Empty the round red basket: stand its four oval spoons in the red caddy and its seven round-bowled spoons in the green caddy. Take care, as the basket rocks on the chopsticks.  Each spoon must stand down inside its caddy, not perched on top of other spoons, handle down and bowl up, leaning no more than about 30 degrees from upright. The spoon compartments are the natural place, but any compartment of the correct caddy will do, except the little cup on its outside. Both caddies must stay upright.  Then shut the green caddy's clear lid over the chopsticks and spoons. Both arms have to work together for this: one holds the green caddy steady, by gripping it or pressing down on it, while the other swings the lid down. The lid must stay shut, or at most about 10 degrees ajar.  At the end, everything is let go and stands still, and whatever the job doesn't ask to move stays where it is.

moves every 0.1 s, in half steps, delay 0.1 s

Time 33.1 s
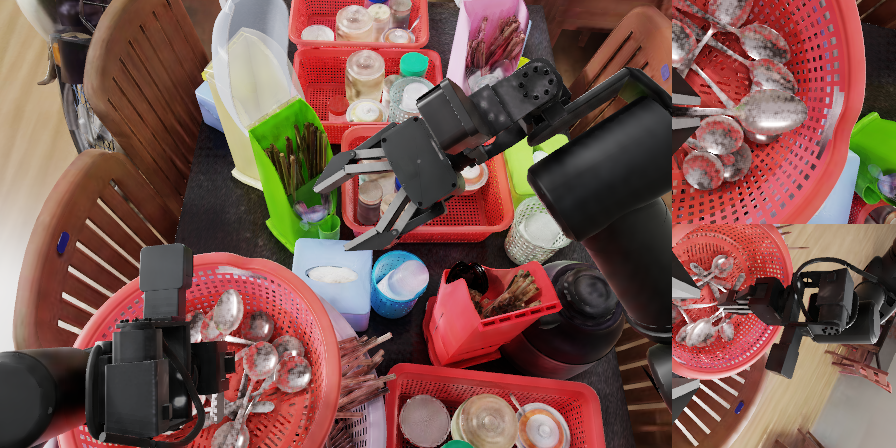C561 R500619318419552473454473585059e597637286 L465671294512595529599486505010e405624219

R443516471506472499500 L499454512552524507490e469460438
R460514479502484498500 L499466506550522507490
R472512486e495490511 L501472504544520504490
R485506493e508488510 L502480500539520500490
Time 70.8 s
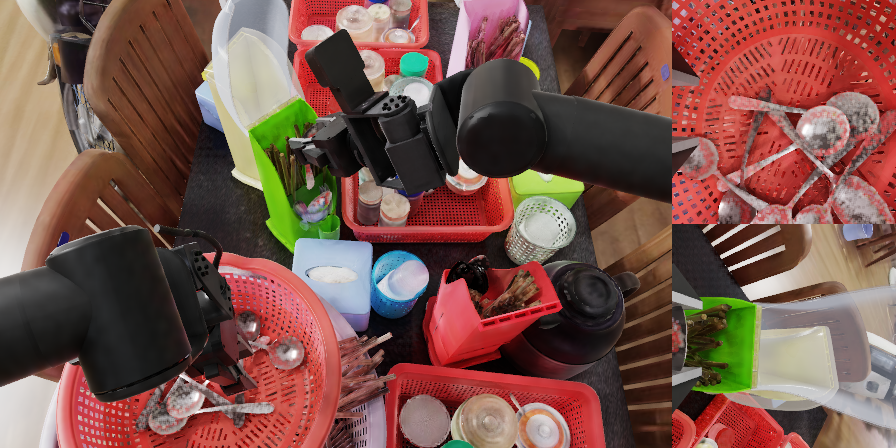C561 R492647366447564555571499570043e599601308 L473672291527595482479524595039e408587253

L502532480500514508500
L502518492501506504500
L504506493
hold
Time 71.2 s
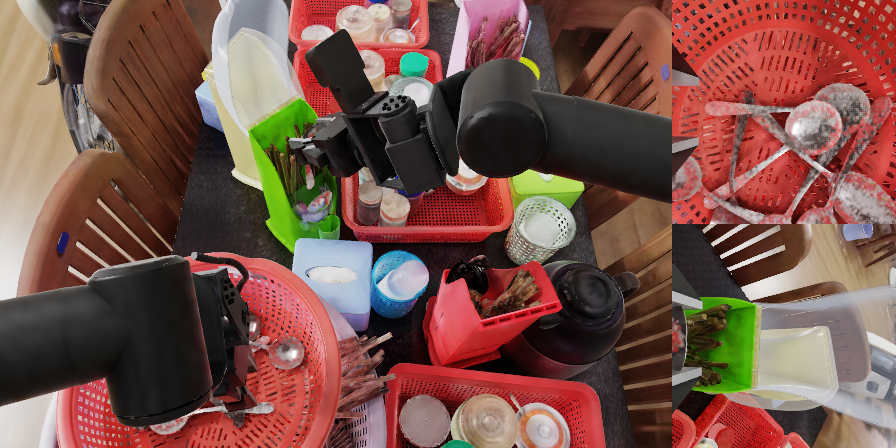C561 R492647366447564555571499570043e599601308 L473678288517597481491520597039e411587256

hold
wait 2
R498508500 L502526492496500501500
R496516501 L503550486492500500500
R496536499 L501562484492500500489
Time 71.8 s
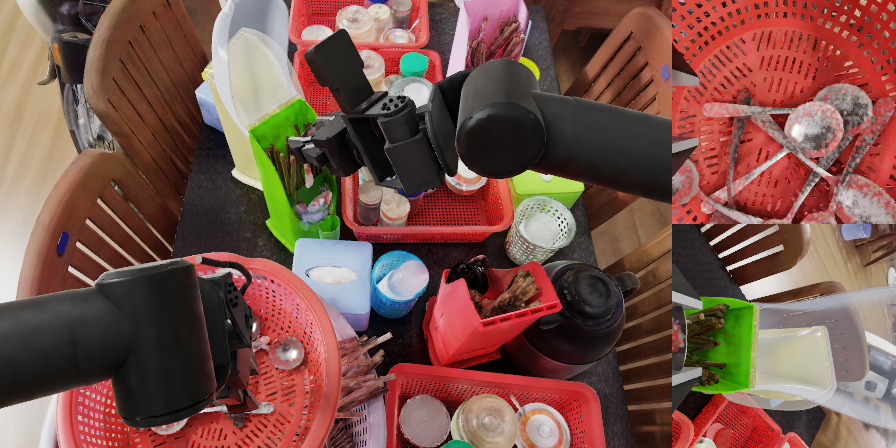C561 R491647367447564555571499570043e599601308 L473681287517597480491522597039e412588257

R498550500500500500490 L501562484492500500489
R500564498 L503548486494500501492
R500570498 L503538488
R501574496 L503524495
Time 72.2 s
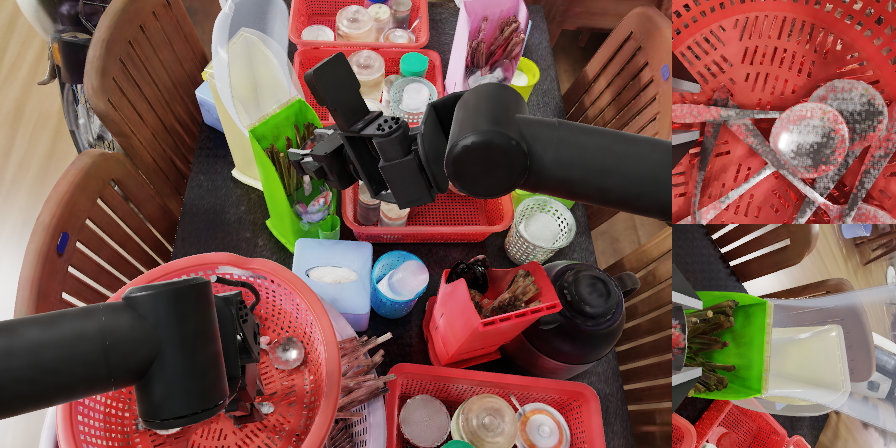C561 R490654367446563556572498570043e598604308 L474691284516596475491526596029e414594258

R501576496 L501518494
R501574496 L500510498
R500572498e487542485 L500508498
R500560498e489538485 L500508498500500500471
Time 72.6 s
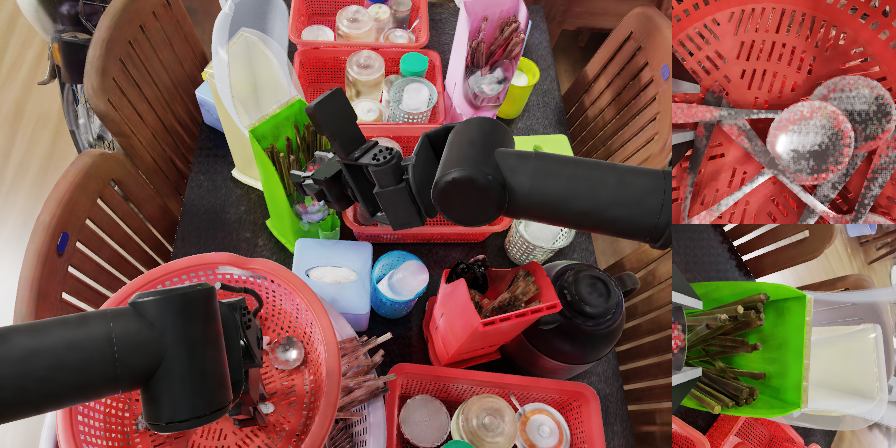C561 R490670368446563556572498570043e595611306 L474694283516596475491526596028e415596259

R501552496 L500506498500500500472
R500534498 L500506492496500499483
R500528498 L500504490496500499486
R501516496498498500514 L498500481498500500486
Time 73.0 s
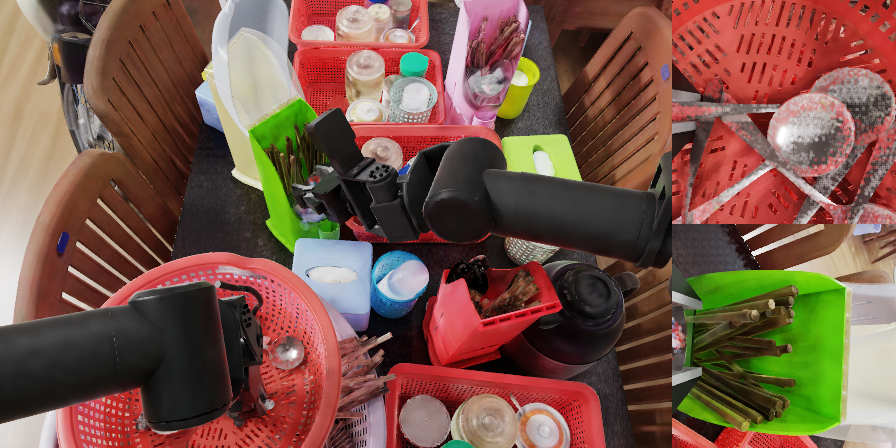C561 R490678368447563556572499570043e594616304 L474694285517596477491525596015e414596258

R503508497498498500512 L494498472498500502486
R502504498500500498508 L491498467
R502504498 L490498471
R502504498 L490498471
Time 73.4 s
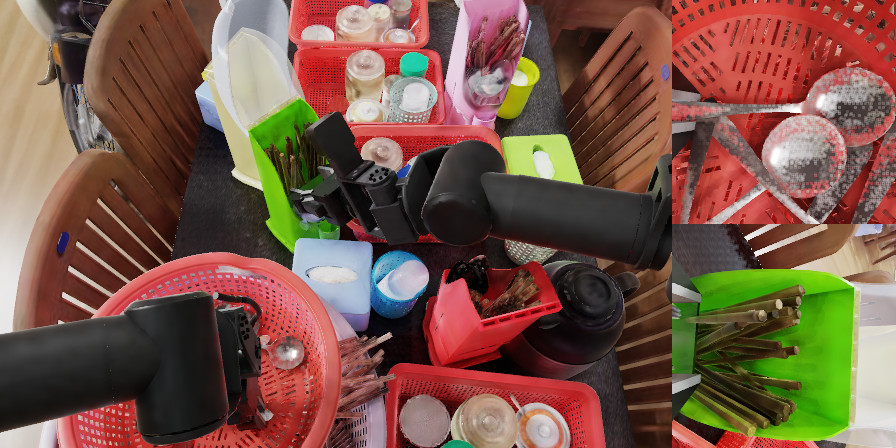C561 R490679368446563556571499570053e593616304 L474693281516596476491526596015e413596257

R501504496 L490498473
R500502498 L492490482
R500502498 L495484493
L498474502
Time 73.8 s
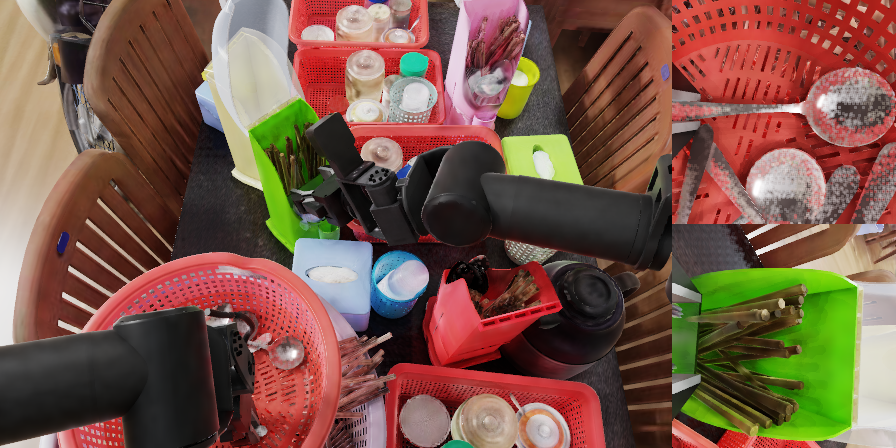C561 R490679368447564556572498570053e593616304 L473693276516596475491527596015e411595255

L499466504
L499462506
L498462508
L498464510
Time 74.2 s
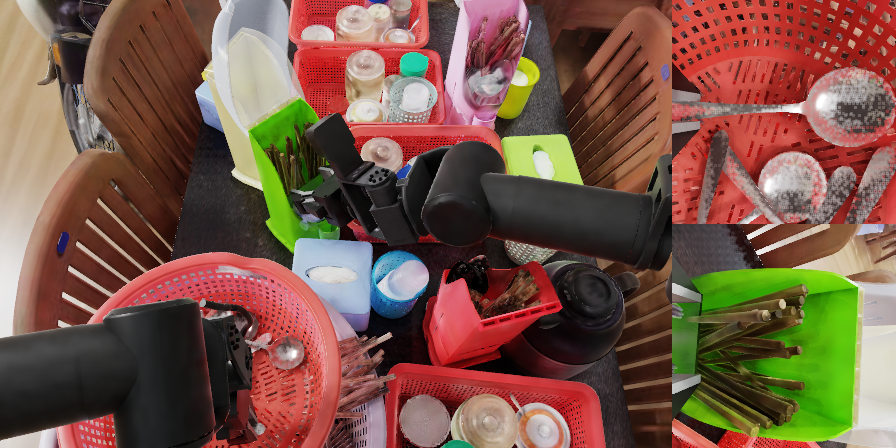C561 R490679367447564556571498570053e593616304 L473686276516595475491527596015e410592254

L498464510
L498472510
L498480508
L497490503
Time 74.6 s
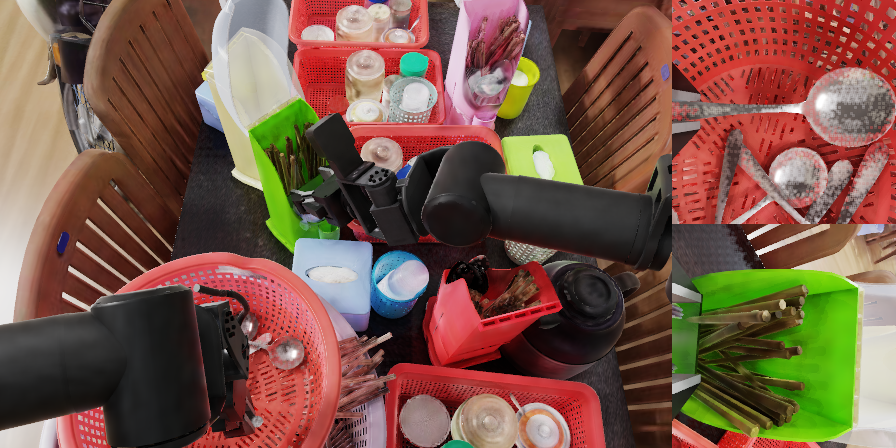C561 R490679367447564556571498570053e593616304 L473680277516596475491527596015e410589254

L498496502
hold
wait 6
R504488493 L501478506
R507474485 L503458513
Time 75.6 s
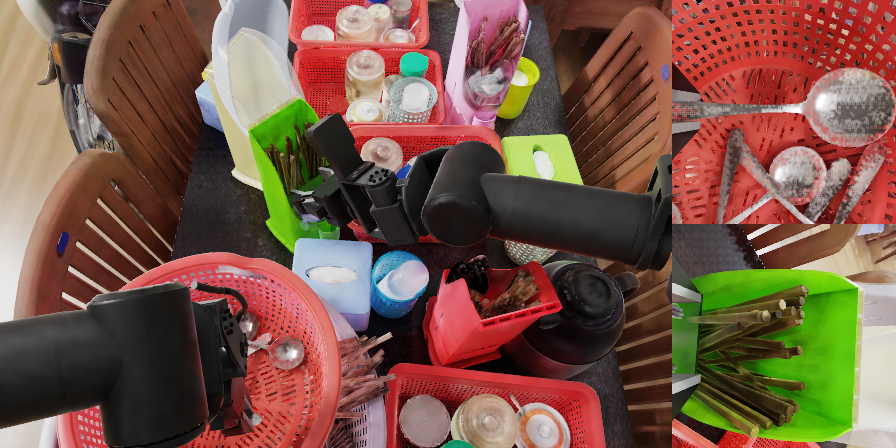C561 R490679367447564556571498570053e594616304 L472678277516595475491527596015e409587254

R510452472503496503500 L507440532497488493490
R511438459505492503500 L511434543494476489490
R510432443509486504500 L507442551491456484490
R510426435515480505500 L508454547486444479490
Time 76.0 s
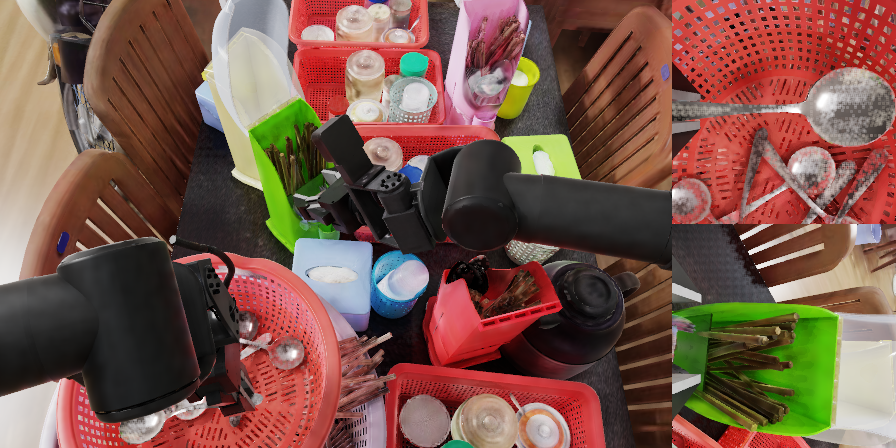C561 R492670359444562555568497573053e601613303 L474667283525593473481532593015e409584254

R510426428518478504511 L505466544484438478490
R508428424518476504511e555484475 L503472542484438480490
R507432422519474506507e553488473 L502478537485440484490e489512483
R509436422517474508500 L499484534485442486490e489502485
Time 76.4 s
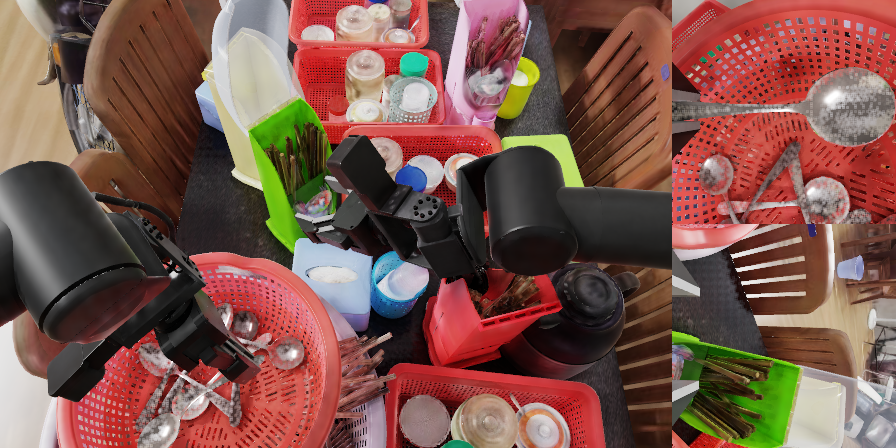C561 R494655344433553552555489583063e612608299 L476659291548585479450547573015e406588250

R507438420517474506500 L495486534483444492490
R505436419519474506500 L493490533483446494490
R502438416519472506500 L494494529480448496490
R502440416519472506500 L492498527476446497490
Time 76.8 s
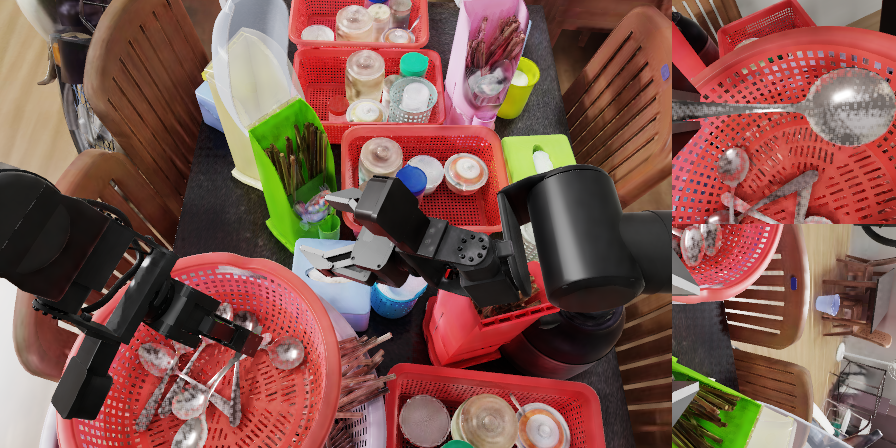C561 R495643328422544544539479590063e622604294 L476656297560580491430558542015e404589248

R500442416521472507500 L492498529472448498490
R500444414521470507500 L489500530470448497490
R494454423517474506500 L489502530466448497490
R489462436516478503500e508504490 L488504526462450496490
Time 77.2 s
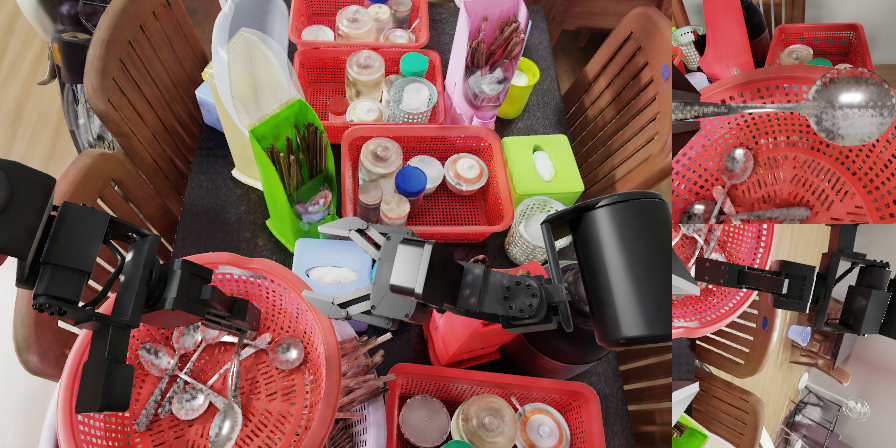C561 R495632311412535533521467592063e628600290 L476654303565576499424565500015e403588246

R482478459508486502500e494514501 L486506528458452495490
R480492479 L488508526457454491490
R487496493 L490512526456454486490
R495496497 L491512525454456484490
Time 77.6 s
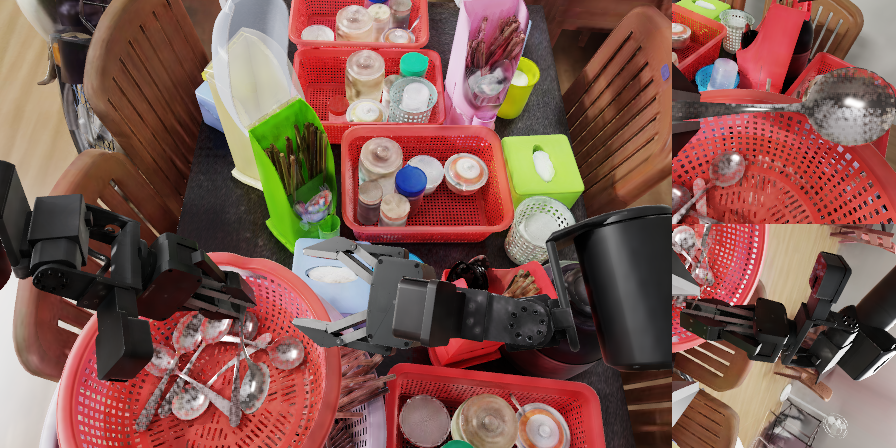C561 R492628303409532527514462591063e627601290 L474653309570571500437563454015e403588246

L492514525455456480490
L494516525456456476490
L493516521462460477490
L494516517469464481490e492530480
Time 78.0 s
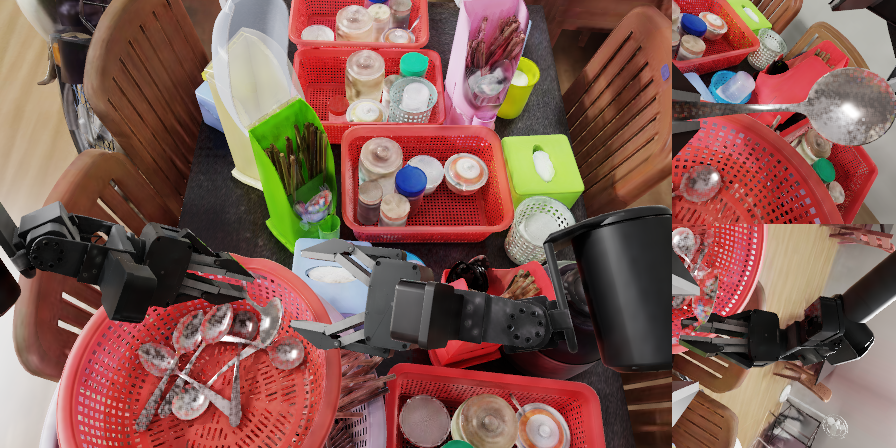C561 R492628303409532527514462592063e627601290 L473654315581559504467550420015e403591245

L499510514481476486490e495526485
L504504511488486489490
L503502507493494494490
L502504500
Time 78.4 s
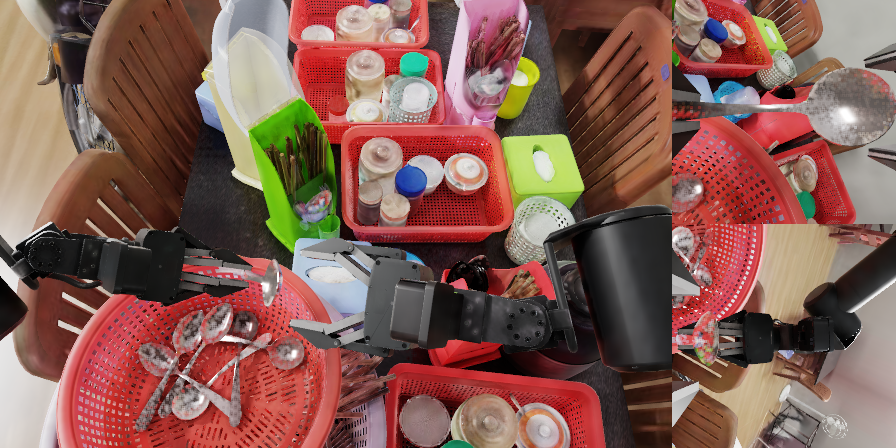C561 R491628303409532527514462591063e627601290 L473655318585551510485542410015e402595243

L502504500
hold
hold
hold
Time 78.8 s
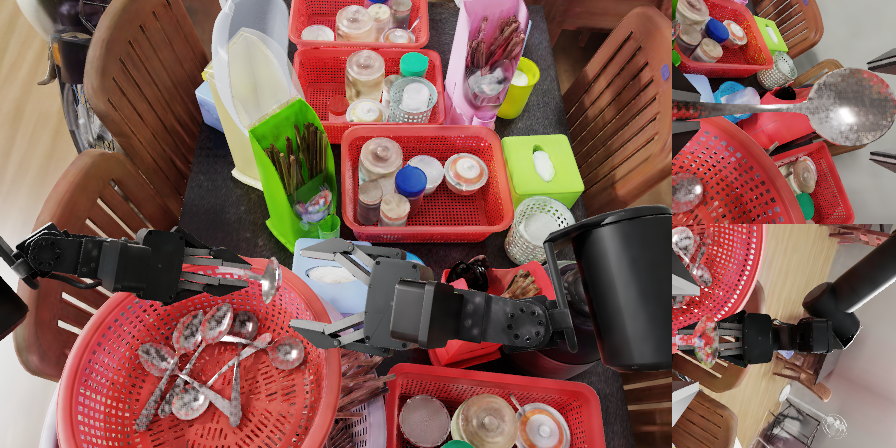C561 R491628303409532527514462591063e627601290 L472656318585551510486541410015e403595243

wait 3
R482508506500502502500
R466514513499504504500
R462520514497504503500
R464520513497506503500
R474516509498504502488
